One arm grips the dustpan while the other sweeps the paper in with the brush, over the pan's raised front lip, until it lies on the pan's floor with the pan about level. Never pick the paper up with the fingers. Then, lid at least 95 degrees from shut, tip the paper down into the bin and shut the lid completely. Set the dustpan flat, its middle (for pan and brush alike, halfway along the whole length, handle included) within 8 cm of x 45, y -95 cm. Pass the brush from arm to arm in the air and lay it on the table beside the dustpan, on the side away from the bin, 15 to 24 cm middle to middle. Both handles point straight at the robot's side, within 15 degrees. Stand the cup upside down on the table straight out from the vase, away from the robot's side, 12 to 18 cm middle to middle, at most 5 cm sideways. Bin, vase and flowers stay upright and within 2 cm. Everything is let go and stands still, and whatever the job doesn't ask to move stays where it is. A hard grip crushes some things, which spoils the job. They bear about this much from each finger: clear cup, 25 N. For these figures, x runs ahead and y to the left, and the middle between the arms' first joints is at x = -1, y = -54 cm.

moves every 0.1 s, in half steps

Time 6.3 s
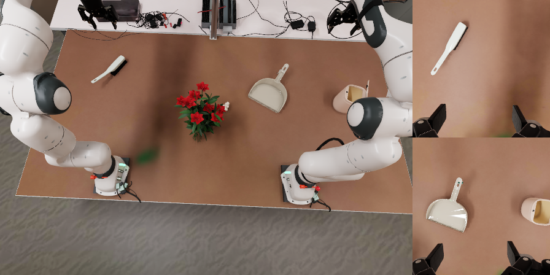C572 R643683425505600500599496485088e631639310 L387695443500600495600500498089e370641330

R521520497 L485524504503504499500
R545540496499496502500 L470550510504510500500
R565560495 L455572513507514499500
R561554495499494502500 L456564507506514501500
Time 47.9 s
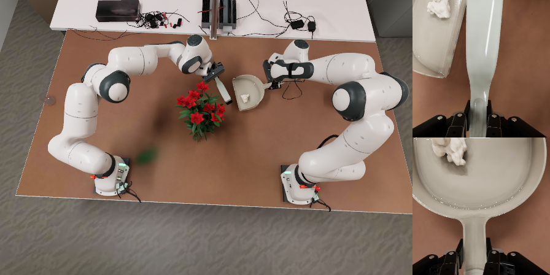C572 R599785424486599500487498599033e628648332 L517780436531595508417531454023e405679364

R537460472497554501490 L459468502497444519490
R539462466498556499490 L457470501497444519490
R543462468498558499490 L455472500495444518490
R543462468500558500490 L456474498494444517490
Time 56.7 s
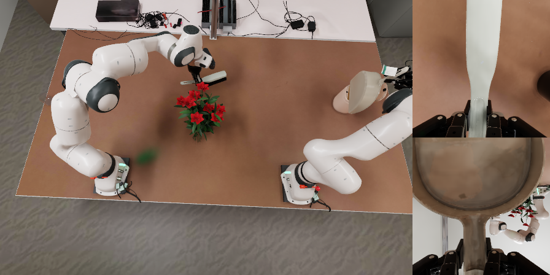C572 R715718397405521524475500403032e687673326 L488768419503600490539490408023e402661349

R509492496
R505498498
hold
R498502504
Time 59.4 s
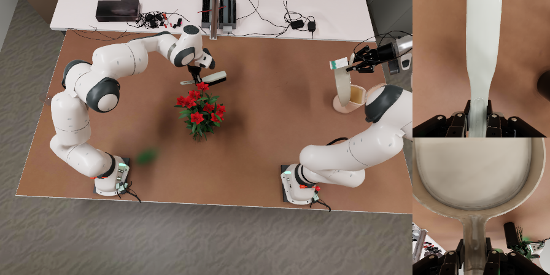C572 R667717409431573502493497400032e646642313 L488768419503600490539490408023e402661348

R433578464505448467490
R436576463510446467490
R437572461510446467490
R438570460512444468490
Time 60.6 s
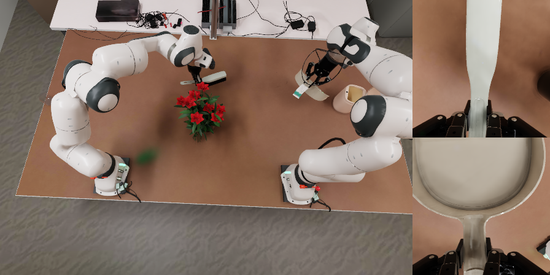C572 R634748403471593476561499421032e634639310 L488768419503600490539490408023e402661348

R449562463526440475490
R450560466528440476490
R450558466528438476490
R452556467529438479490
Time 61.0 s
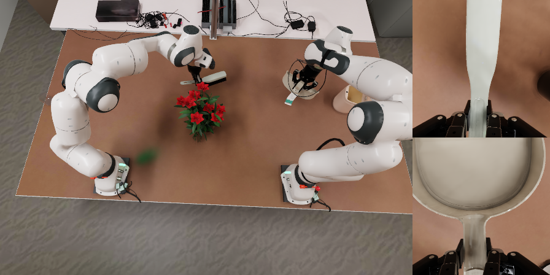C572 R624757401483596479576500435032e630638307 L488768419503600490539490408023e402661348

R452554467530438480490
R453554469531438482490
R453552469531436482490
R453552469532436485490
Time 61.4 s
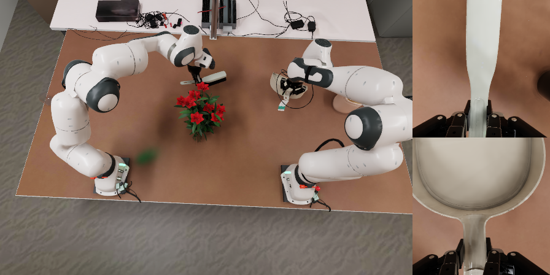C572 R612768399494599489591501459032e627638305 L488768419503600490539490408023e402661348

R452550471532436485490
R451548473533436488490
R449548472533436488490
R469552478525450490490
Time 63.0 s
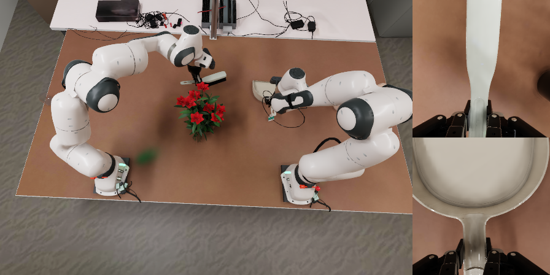C572 R601792394501600505600500490032e624641316 L488768419503600491539490408023e402661348

R508502502506488496534
R508502502506488496534
R508502502505488498524
R505502498505490498512
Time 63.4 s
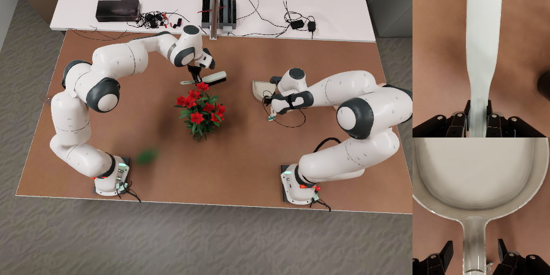C572 R602792395501600507600499492066e625641316 L488768419503600491539490408023e402661348

R504502496503492499500
R505502494
R504500496
R504498497
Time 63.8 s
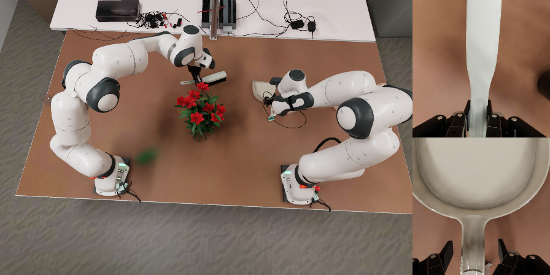C572 R602793394501600508600499495066e625641316 L488768419503600491539490408023e402661348

hold
hold
hold
R495452497
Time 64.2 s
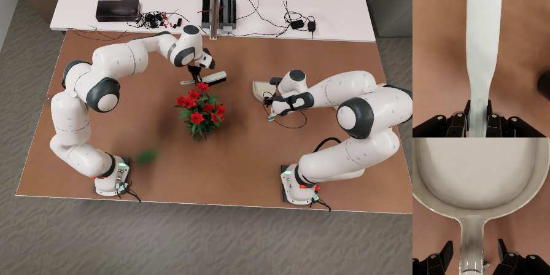C572 R602793394501600508600499496066e625641316 L488768419503600491539490408023e402661348

R493408496500504500500
R468388506496516500500
R444380517491526500500
R420400529488534501509
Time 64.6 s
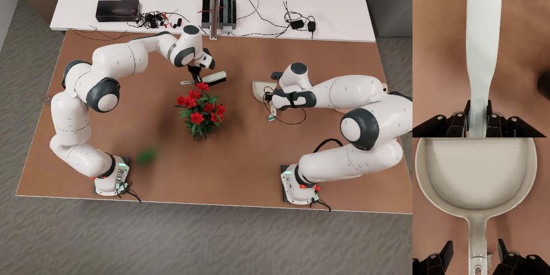C572 R600781396503600507599498490066e624639308 L488768419503600491539490408023e402661348

R405428537486540502509
R402454538483540503508
R397468540481540506500
R395476543479542507500
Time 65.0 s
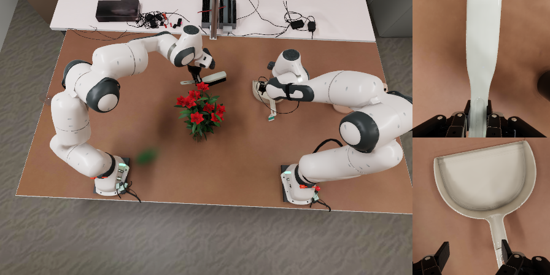C572 R590771402505600503596496473075e623639308 L488768419503600491539490408023e402661348

R397482544480540508500
R392482546479540507500
R387480546478542509500
R389478543479540510500
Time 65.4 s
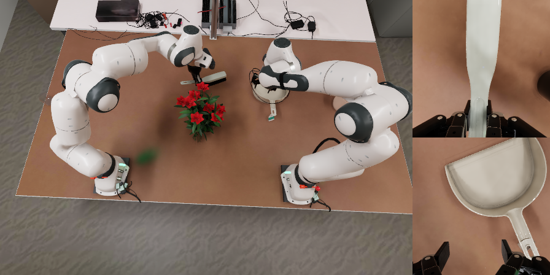C572 R579767408503600496590496456075e621641316 L488768419503600491539490408023e402661348

R389476543479540510500
R389476543479542510500
R393476540479540510500
R388476540479540510500
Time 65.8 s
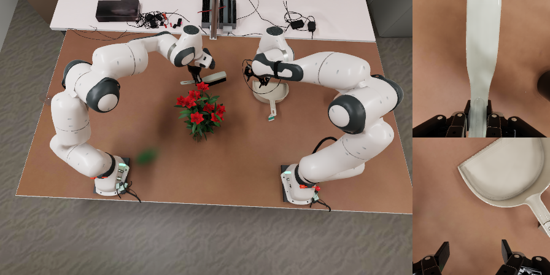C572 R567763415499600491580496441075e619645324 L488768419503600491539490408023e402661348

R387476542478540512500
R389476538478538512500
R388476540480540512500
R387474542480540512500
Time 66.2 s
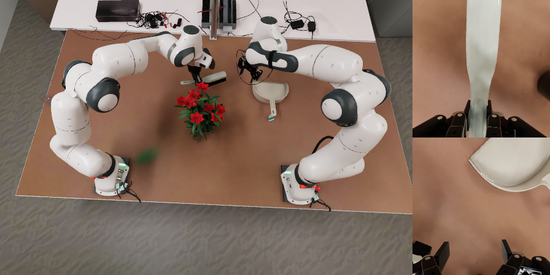C572 R557760421493599487570496429075e617649331 L488768419503600491539490408023e402661348

R392476537480538512500
R389474538480538512500
R390476536480538512500
R395478534480536512500
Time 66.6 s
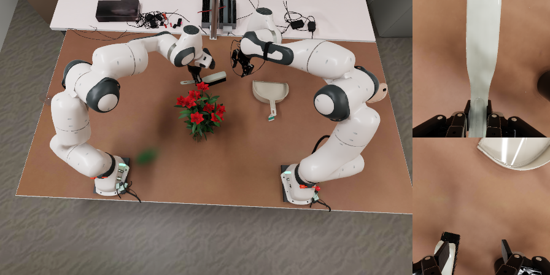C572 R545755427486598485556496418075e614654338 L488768419503600491539490408023e402661348

R414486524484528510500
R425488520485524508500
R432490515485522508500
R435488510485520508500
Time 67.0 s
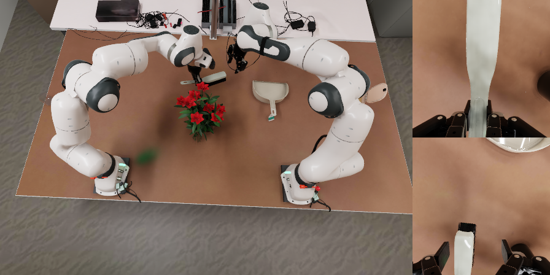C572 R537753432480597484546495411075e612658342 L488768419503600491539490408023e402661348

R438490507487518507500
R445492503487514507500
R448494501488512505500
R452496498487512504500
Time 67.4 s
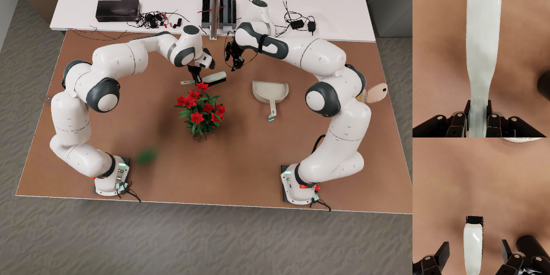C572 R532751435477596485540495408075e611661344 L488768419503600491539490408023e402661348

R452496498487512504500
R452496498488512505500
R454498497488510505500
R461500494488508505500
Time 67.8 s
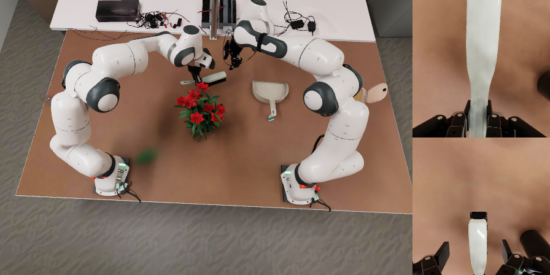C572 R530750436475596485537494407075e610662345 L488768419503600491539490408023e402661348

R466502492489506504500
R470502489489504504500
R471502487489504504500
R470502485489504504500
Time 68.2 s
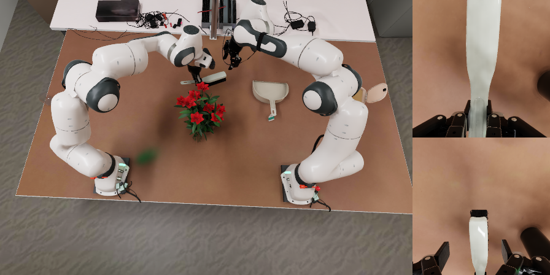C572 R529750436474595484535494407075e609663346 L488768419503600491539490408023e402661348

R474502489492502503500
R482502495
R491500500
hold
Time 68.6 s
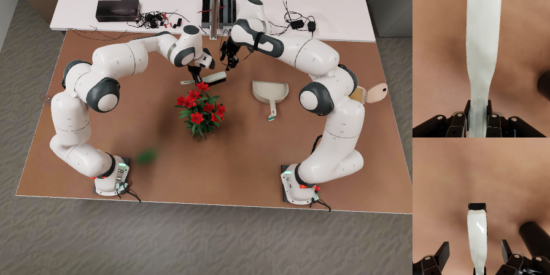C572 R525750435473594481535491407075e607664347 L488768419503600491539490408023e402661348

R504498502
R504498500
R504498497
R502498496
R502500496
R502500496
R502500496
R502500496
R502500496
R502500496
R502500496
R502500496
R502500496
R502500496
R502500496
R504500497
R504498497
R503498499
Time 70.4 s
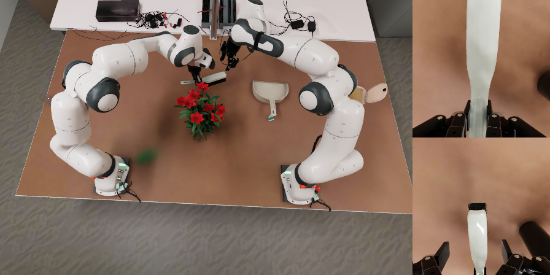C572 R525751435473594480535490407075e607665347 L488768419503600491539490408023e402661348

R503496499
hold
hold
hold
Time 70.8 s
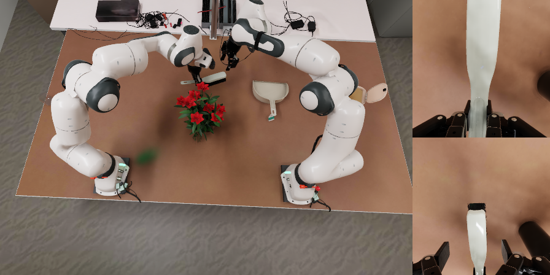C572 R526750435473594480535490407075e608664347 L488768419503600491539490408023e402661348

hold
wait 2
R494522499499500502500
R488542496497500505500
R483562494496500507500
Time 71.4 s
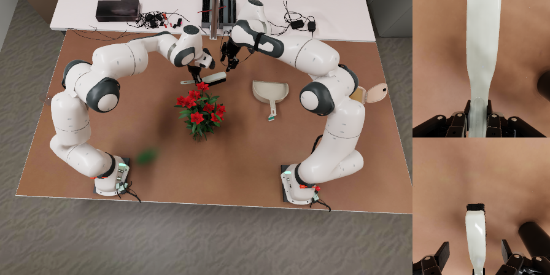C572 R526752434473594480535490407075e608664347 L488768419503600491539490408023e402661348

R479572494495498511500
R476578495495498509500
R471578495497500505500
R470572496
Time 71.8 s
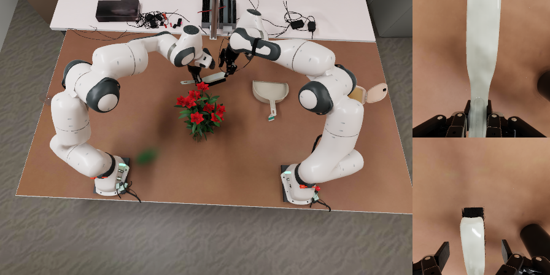C572 R524762432470593478535489407075e607666348 L488768419503600491539490408023e402661348

R469566495
R472554497
R474544498
R477534502
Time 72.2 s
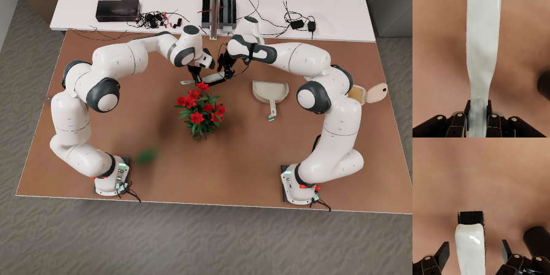C572 R522769430470593478535489407075e607668350 L488768419503600491539490408023e402661348

R479528503
R481520506
R483516507
R485512508
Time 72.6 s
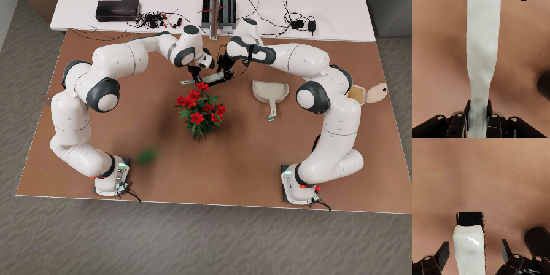C572 R521771429470593478535489407075e606668350 L488768419503600491539490408023e402661348

R485510508
R485510508501498503460
R487508509501498503460
R489506508500498500460
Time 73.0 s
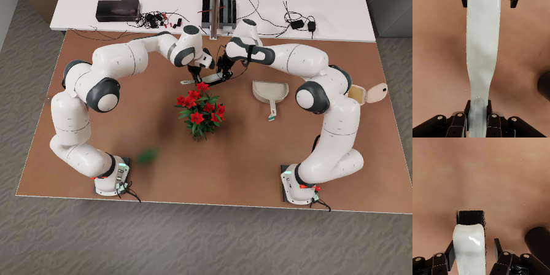C572 R520772430469593478535490407048e606669350 L488769419503600490539490408023e402661348

R493502510500500500460
R496500503498500499460 L500498504
R497498501498500499460 L501498503
R500498500498500499460 L503496504
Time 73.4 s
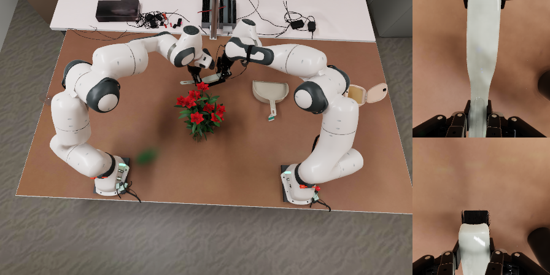C572 R519772431469593479536490407040e605670351 L487769419502600490539490408023e402661348

L504496502
L504496502
L504498500
L504498500
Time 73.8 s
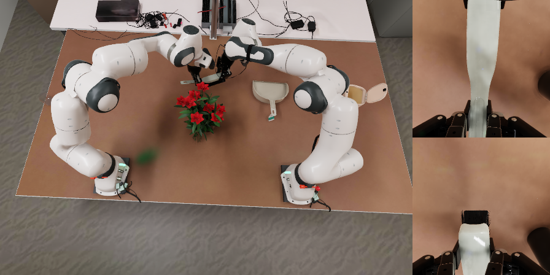C572 R519772431469593478536490407040e605670351 L487768419502600491539490408023e402660348

L504500500500500500540
L504500500500500500540
L504500500500500500540
L501502498498500499540
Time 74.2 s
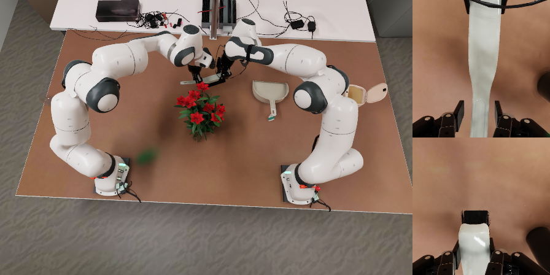C572 R519772430469592477536489407040e605670351 L488768419503600491539491408051e402660348

R501496503 L496504498497500501540
R501496503 L496506498497500501531
R501496503 L496506498497500501518
R501496503 L496506498497500501506
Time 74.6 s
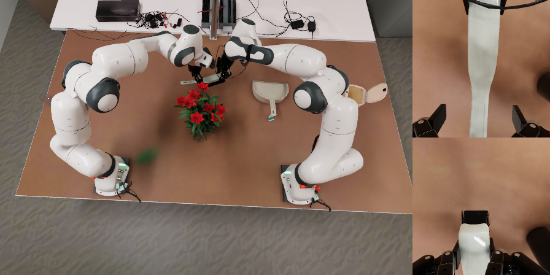C572 R519772430469592477536489407040e605670351 L488768419503600491539491408088e402661348

L496506498
L496506498
L496504500
hold
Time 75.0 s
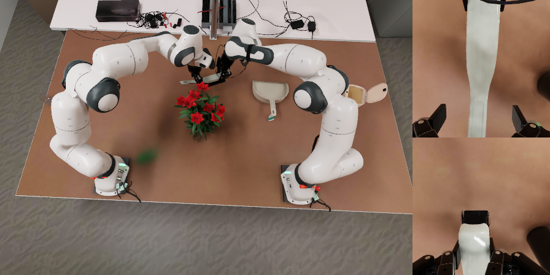C572 R519772431469592478536489407040e605670351 L488769419503599490539490408088e402661349

hold
hold
hold
L494470499
L483442498
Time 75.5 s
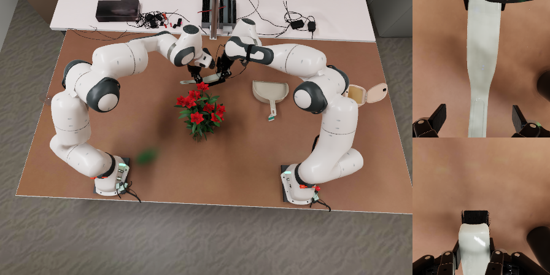C572 R519772431469592478536489407040e605670351 L487768419503599490539489409088e402660348

L473414500
L474424498
R508502502500498500490 L450434497
R513506505500494500490 L431450494502498501500
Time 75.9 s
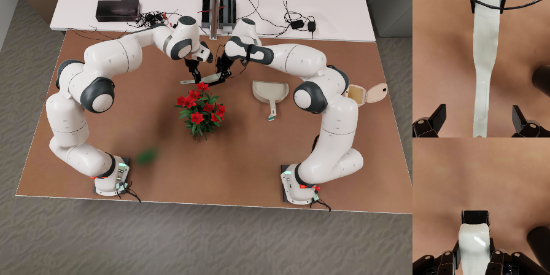C572 R519772431469592478535489407040e605670351 L484757420503599490540489409088e399657346

R515506505502494501490 L426466492
R530516511502484501490 L409482490502496501500
R546524514502476501490 L399494487
R560532519502470501490 L390502487504496502500
